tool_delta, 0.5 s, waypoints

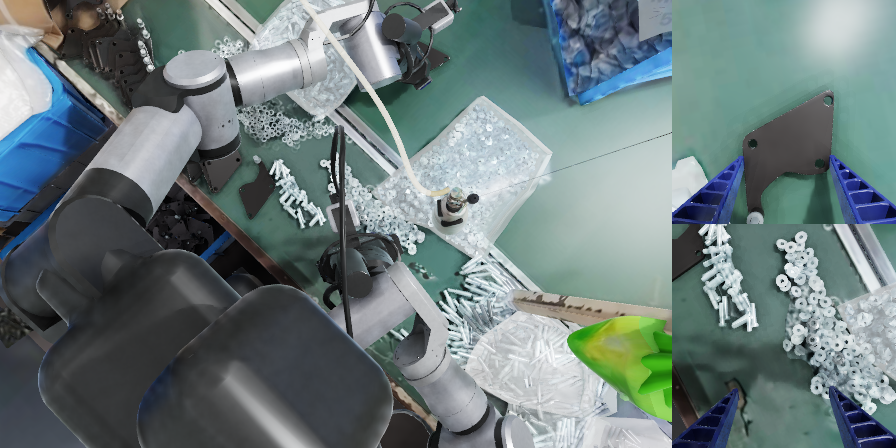R 17 1067 49, -14 91 39, 94 0 34, 70. L 135 1148 397, 39 88 26, 56 -1 -83, 67. Camera 1171, -1 100 7, 100 1 0

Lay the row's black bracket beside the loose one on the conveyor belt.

R500500500500500500501 L495500508501500501513
